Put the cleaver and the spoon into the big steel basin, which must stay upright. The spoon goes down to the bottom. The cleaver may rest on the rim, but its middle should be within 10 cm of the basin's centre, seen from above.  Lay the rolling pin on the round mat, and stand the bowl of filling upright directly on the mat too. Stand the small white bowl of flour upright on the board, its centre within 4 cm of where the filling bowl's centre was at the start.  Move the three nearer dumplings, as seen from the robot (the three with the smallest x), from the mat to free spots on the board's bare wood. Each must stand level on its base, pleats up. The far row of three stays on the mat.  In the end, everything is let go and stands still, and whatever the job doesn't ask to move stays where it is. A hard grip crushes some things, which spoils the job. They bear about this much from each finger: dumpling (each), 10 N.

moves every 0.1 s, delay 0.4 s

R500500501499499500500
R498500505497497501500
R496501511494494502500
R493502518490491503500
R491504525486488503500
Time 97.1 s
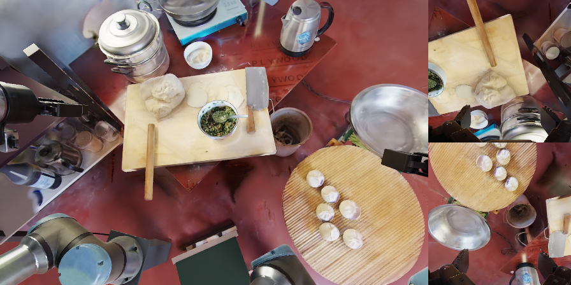C567 R576610286512588546403501523088 L396613329509588546403498523088

R487506532483485503500
R482510540481482502500
R475515547479479500500
R468521553477477498500
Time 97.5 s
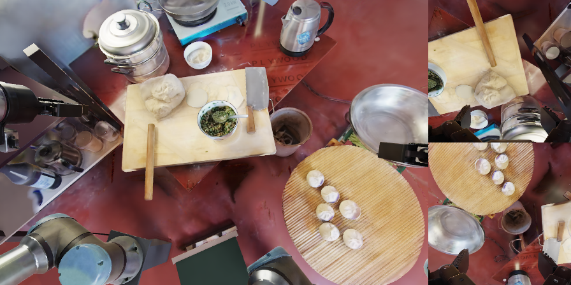C567 R575611291506592539401501514088 L396613329509588546403498523088

R459526558476475496500
R449532561476474494500
R439537561477472491500
R429542558478472489500
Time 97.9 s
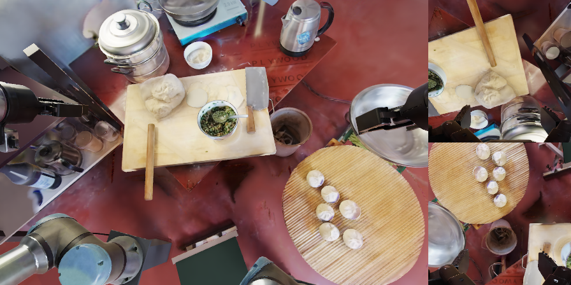C567 R567615306498599515400499490088 L396613329509588546403498523088

R422545553480472488500
R417547546482472487500
R416547537484473487500
R418546528486475487500
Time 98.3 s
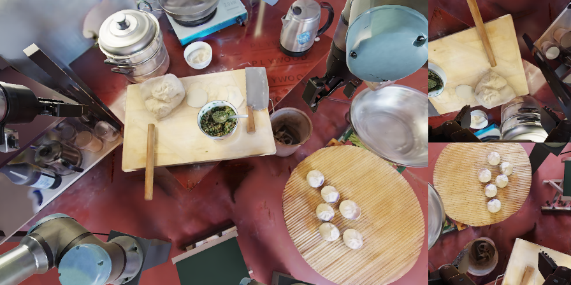C567 R545629330509598482412500453088 L396613329509588546403498523088

R425542520489479488500
R437536513492482490500
R452527508495487492500
R470517504497492495500
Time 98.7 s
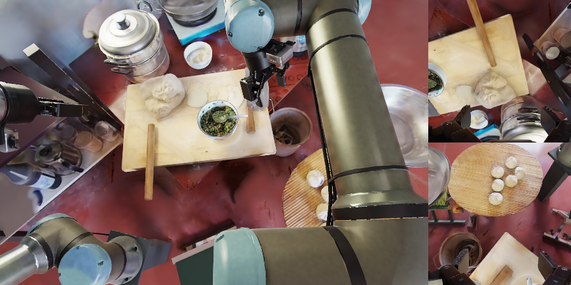C567 R518644344530590470430500429088 L396613329509588546403498523088

R487508502498497498500
R497502500
hold
hold
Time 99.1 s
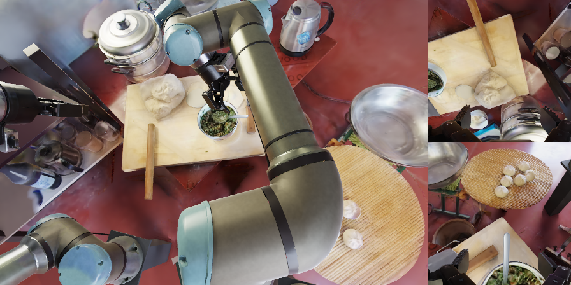C567 R496656349547583470447500415088 L396613329509588546403498523088

hold
R503505498501500500460
R506509496501500501460
R508511495501501501460
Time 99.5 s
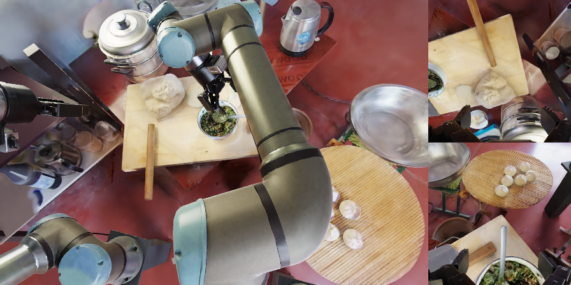C567 R494657349549582470448499415088 L396613329509588546403498523088

R508510495501501502470
R507511495502501502485
R508511494502500502495
R507511495
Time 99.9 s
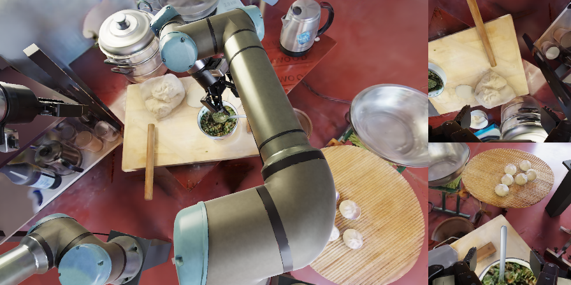C567 R495659348548582470448500415063 L396613329509588546403498523088

R507511495
R507511496
R508511496
R507509497
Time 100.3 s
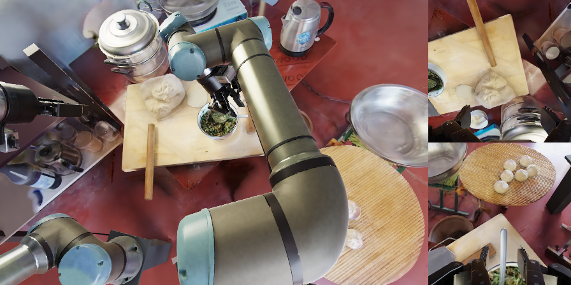C567 R498664346546584471447500415040 L396613329509588546403498523088

R505507497
R503505498
R503504498
R502502499500501500460
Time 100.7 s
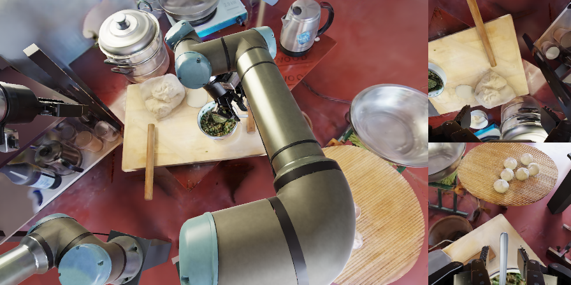C567 R500668344546584471447500415040 L396613329509588546403498523088

R502500500500501500460
R500499500500500500463
R500500500500500500478
R500500500500500500488
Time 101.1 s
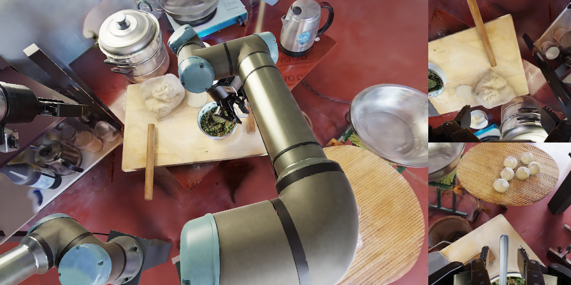C567 R502670343546584471447500415039 L396613329509588546403498523088

R500500500500500500488
R500498500500500500488
R500495500
R500489500
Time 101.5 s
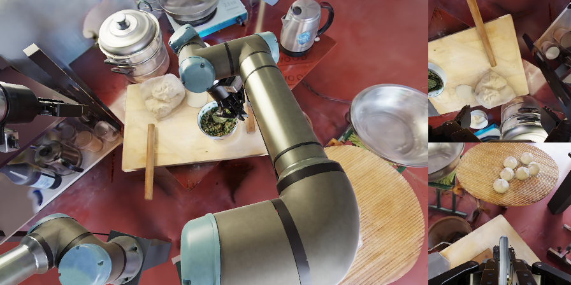C567 R502670343546584471447500415012 L396613329509588546403498523088

R500485501
R500482501
R500482500
R500482500
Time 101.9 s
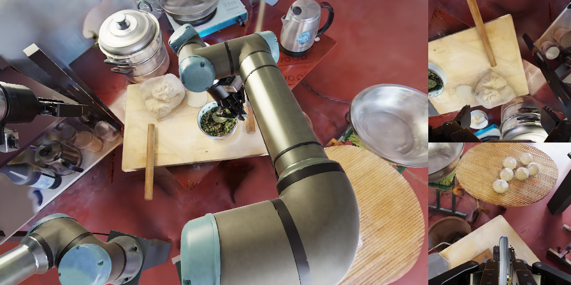C567 R502669343546584471447500415012 L396613329509588546403498523088

R500482500
R500483500
R500482500
R500482500
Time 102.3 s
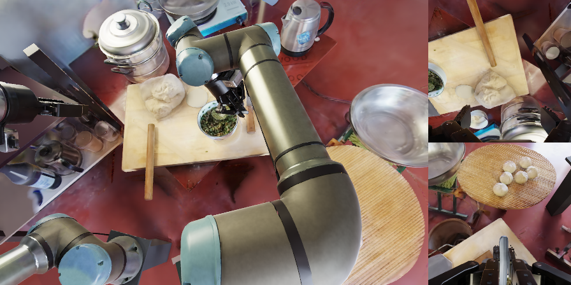C567 R502664343546584471447500415012 L396613329509588546403498523088

R500482500
R500483500
R500482500
R500482500
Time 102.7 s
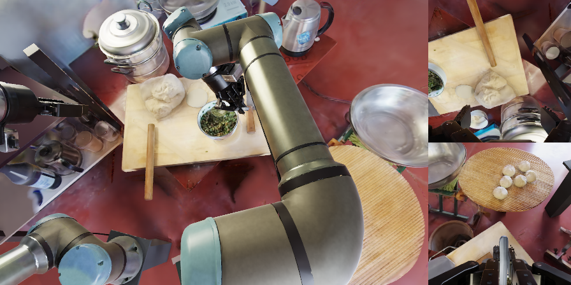C567 R502658343546584471447500415012 L396613329509588546403498523088

R500482500
R500488500
R500494500
hold
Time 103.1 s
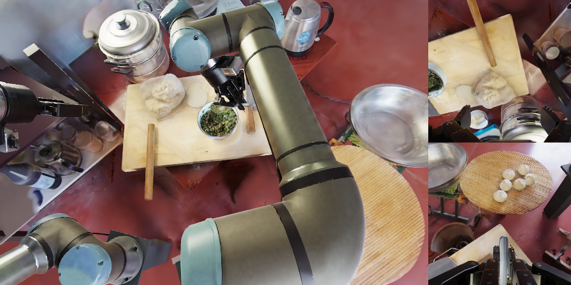C567 R502652343546584471447500415012 L396613329509588546403498523088

hold
R505503503501502500490
R520512511503508501490
R543526521507518502490
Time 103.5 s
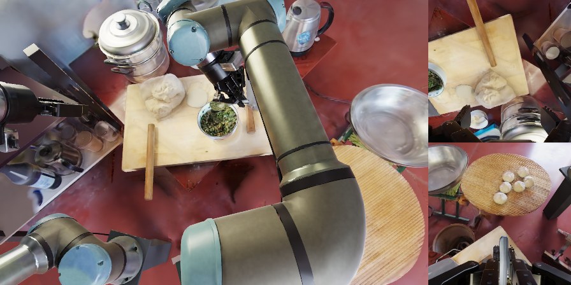C567 R502648344546584471446500416012 L396613329509588546403498523088

R568540530510528503490
R591552534512536503490
R610559533514542503490
R626564525516547503490
R638565515517550502490
R591542505510533501490
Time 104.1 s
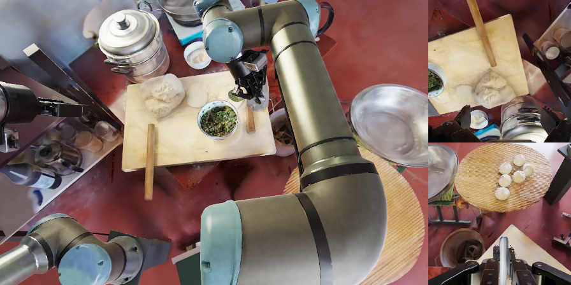C567 R524660353534589469423507437012 L396613329509588546403498523088

R593542497510533501490
R605546488512537501490
R594540488510533501490
R585535480509530500490
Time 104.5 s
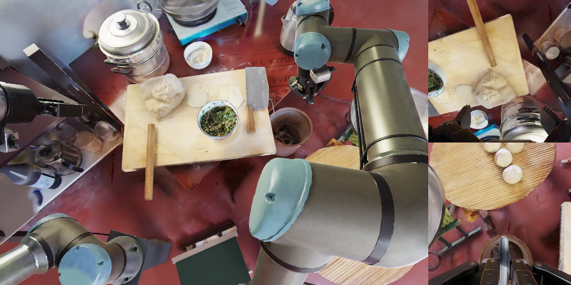C567 R564680360515595473402512485012 L396613329509588546403498523088

R590536472510532500490
R614544458513541500490
R591536460510534500490
R568527466507526500490
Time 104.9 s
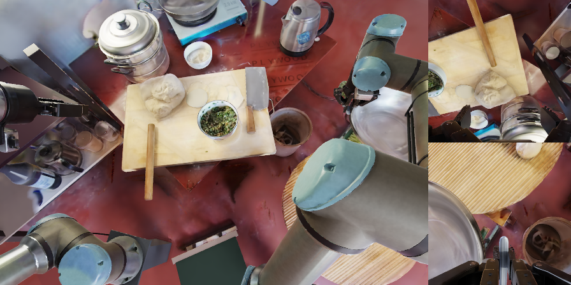C567 R597694357505598481404510527012 L396613329509588546403498523088

R541517477504516500490
R517508489502507500490
R503504497
hold
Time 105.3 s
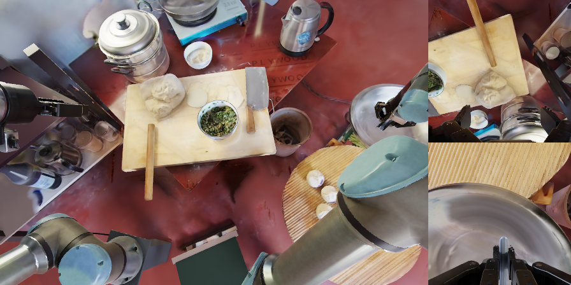C567 R632706344500600494425504566012 L396613329509588546403498523088

hold
hold
R500507500
R500512500
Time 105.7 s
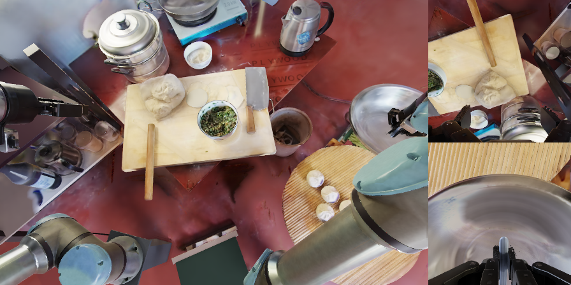C567 R639709339500600497432502573012 L396613329509588546403498523088

R500515500
R500515500500499500490
R501515499
R501515499
R501515499
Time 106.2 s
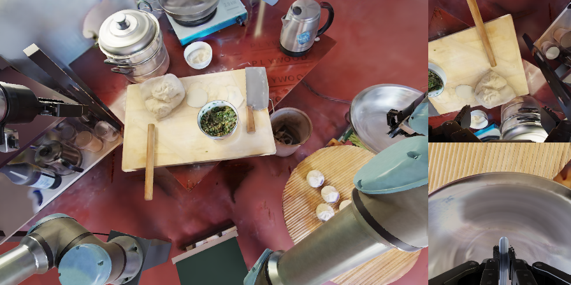C567 R640712339500600497432502573012 L396613329509588546403498523088

R501515499501499500490
R500516499
R500515500
R500515500
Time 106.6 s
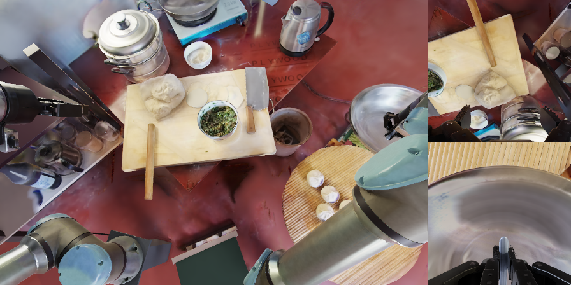C567 R640717339500600497431502573012 L396613329509588546403498523088

R500515500
R500516500
R500516499
R500515499
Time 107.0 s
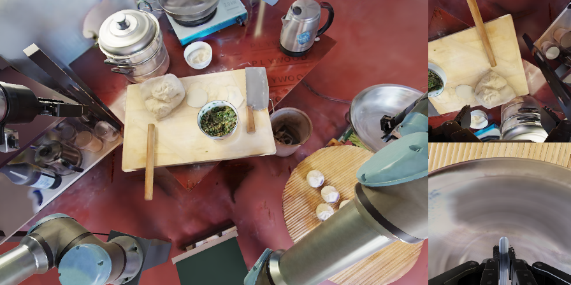C567 R640722339500600498431501572012 L396613329509588546403498523088

R500515499
R500513500
R500511500
R500507500
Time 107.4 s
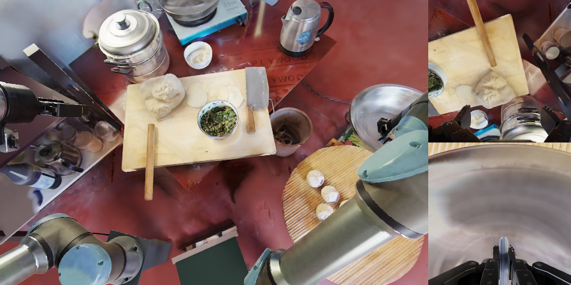C567 R640728339500600498431501572012 L396613329509588546403498523088

R500506499
R500504499500500500528
R500503499500500500528
R500502500500500500528
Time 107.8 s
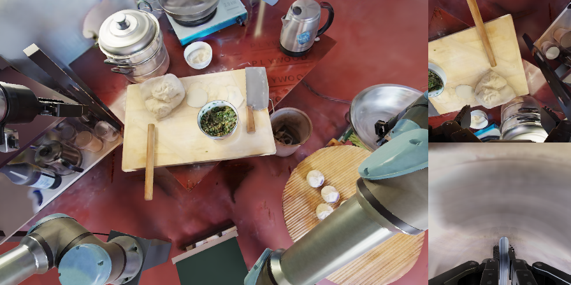C567 R640732339500600498431501572012 L396613329509588546403498523088

R500501500499500500517
R500499500499500500505
R500495500
R500490500
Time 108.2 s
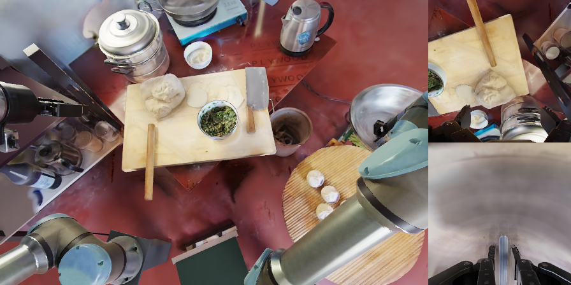C567 R640733339500600498431501572029 L396613329509588546403498523088

R500484501
R501482501
R501482502
R501482502
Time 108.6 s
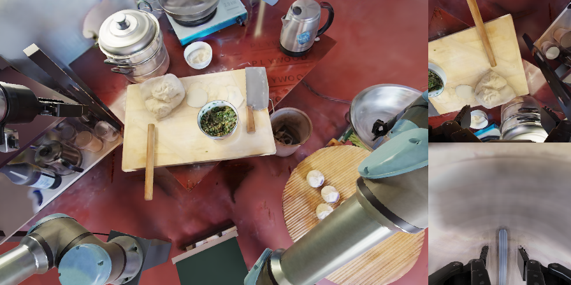C567 R640732339500600497431502572040 L396613329509588546403498523088

R500481501
R500481501
R500481501
R501482502
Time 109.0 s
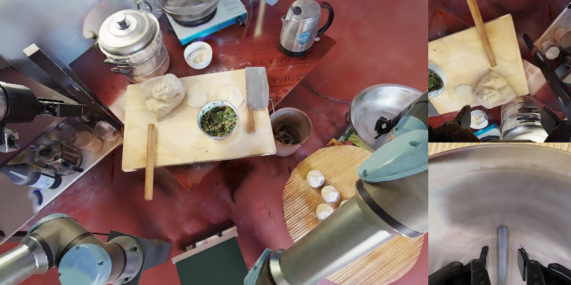C567 R640727339500600497431502572040 L396613329509588546403498523088

R500482502
R500482502
R500482501
R501481501501500500495
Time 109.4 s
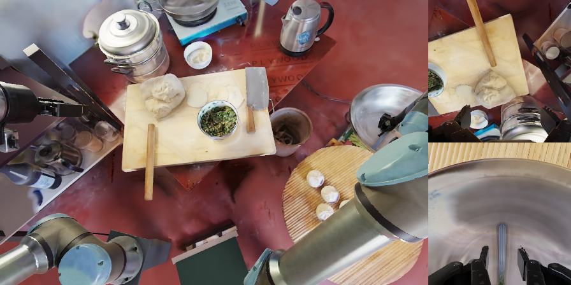C567 R640721339500600497431502572040 L396613329509588546403498523088

R501481501501500500495
R501487501
R501494501
hold
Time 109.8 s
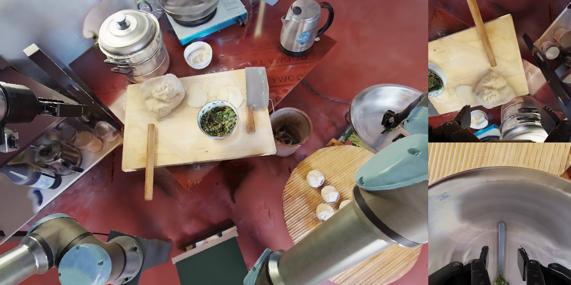C567 R640715340500600497431502572040 L396613329509588546403498523088

hold
hold
hold
R494497505
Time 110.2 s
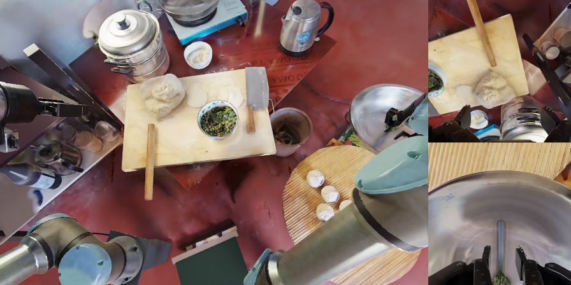C567 R640711340500600498431502572035 L396613329509588546403498523088

R476493520
R448487540499499500500
R418480558498499499500
R391474567498498499500
R365470569498498499500
R408480542
R394477537498499499500
R369471533498499498500
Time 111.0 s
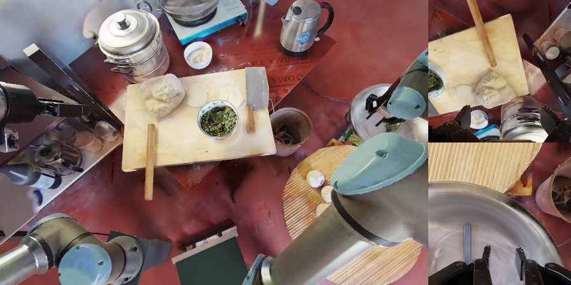C567 R619706355500600496430503571035 L396613329509588546403498523088

R383474529
R381476515498499498500
R363471504498499498500
R378475503
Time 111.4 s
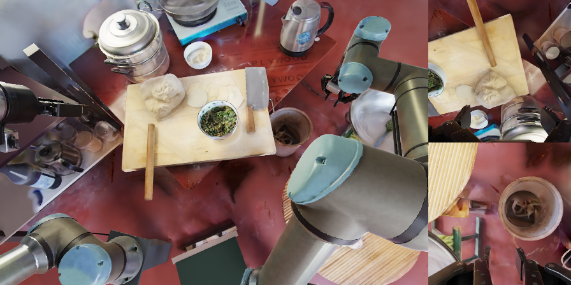C567 R578696373501600494429505570035 L396613329509588546403498523088

R388478490499498498500
R381474481499498498500
R395477483
R414481478500499498500
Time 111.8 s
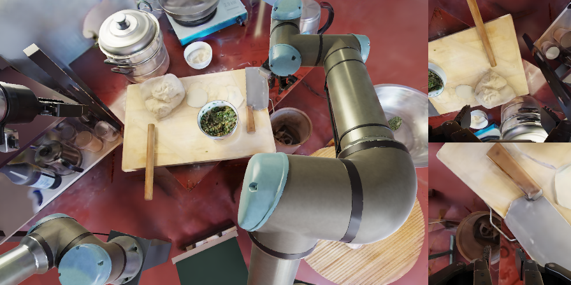C567 R529685380504600492428508569035 L396613329509588546403498523088

R419484473500499498500
R407480466
R445487477500500498500
R476494489
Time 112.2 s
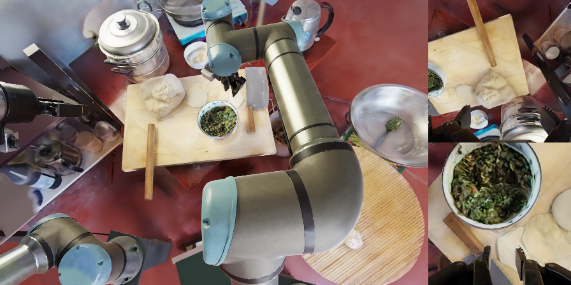C567 R491676374506599492427510567035 L396613329509588546403498523088

R494499498
R500502500
R500502500
R500502500
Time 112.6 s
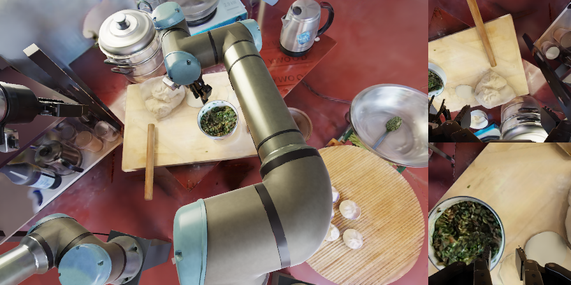C567 R465671365509599492427512567035 L396613329509588546403498523088

R500502500
hold
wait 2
R501506499
R501512498
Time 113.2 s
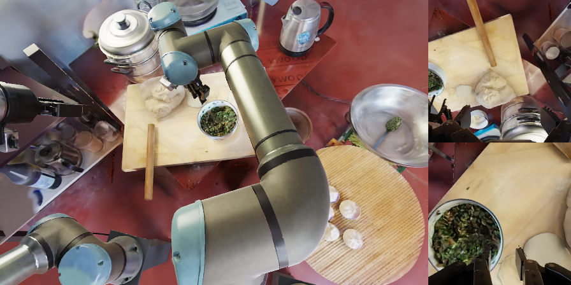C567 R465670365509599492427512567035 L396613329509588546403498523088

R502516498
R502515499
R502515499
R502515499
R502516498
R502516498
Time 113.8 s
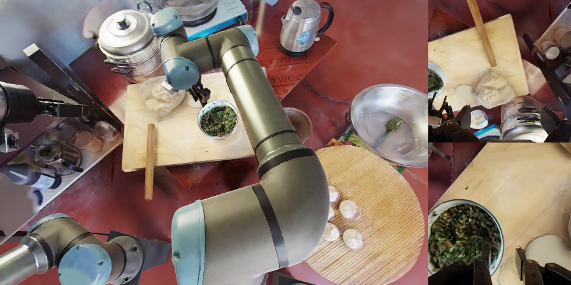C567 R465675364509599492427512567035 L396613329509588546403498523088

R502516499
R502516499
R502516499
R502517499
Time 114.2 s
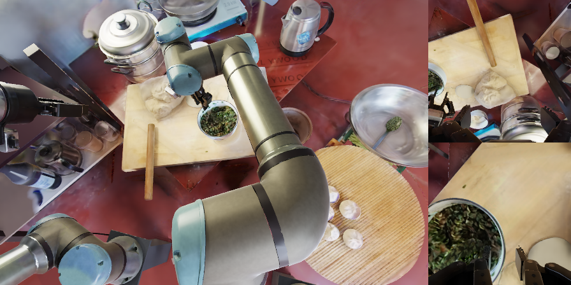C567 R465680364509599492427512567035 L396613329509588546403498523088

R502514499
R502511499
R501507499
R501505500
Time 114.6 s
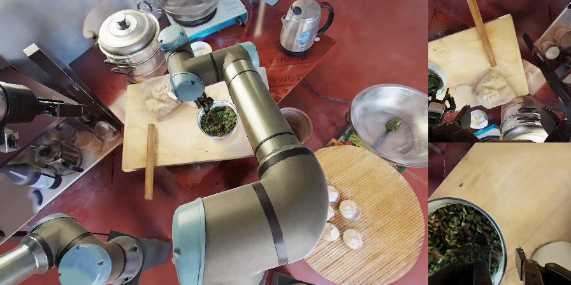C567 R466686363509599492427512567035 L396613329509588546403498523088

R501503500500500500465
R501502500500500500465
R501501500500500500468
R500501500500500500483
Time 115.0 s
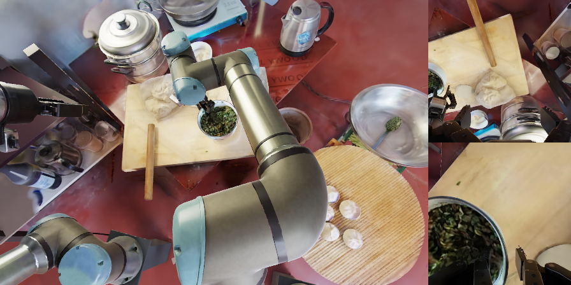C567 R466690363509599492427512567035 L396613329509588546403498523088

R500500500500500500493
R500500500500500500493
R500498500500500500493
R500495500
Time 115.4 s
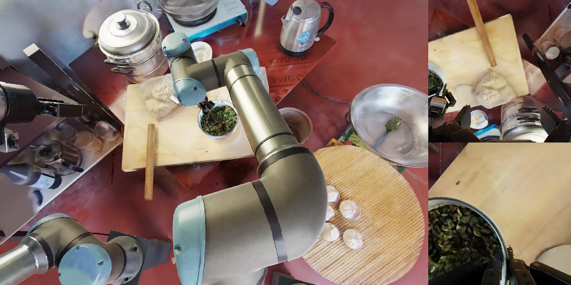C567 R466690363509599492427512567008 L396613329509588546403498523088

R500490500
R500484501
R500480501
R500479501
R499479501
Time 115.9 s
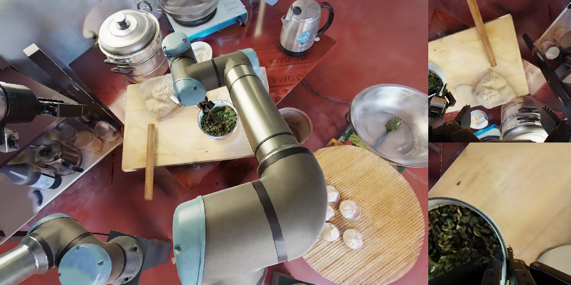C567 R467690363509599491427513567007 L396613329509588546403498523088

R499479501
R499479501
R500480501
R500479501
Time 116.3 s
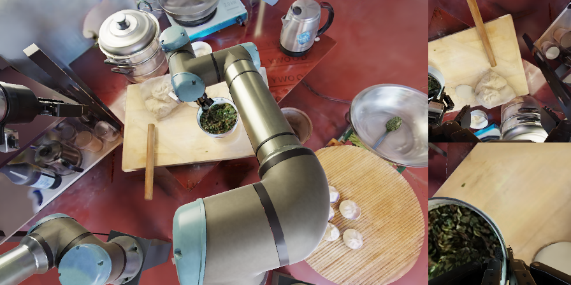C567 R467684363509599491427513567007 L396613329509588546403498523088

R500479501
R499485501
R499492501
R499496500
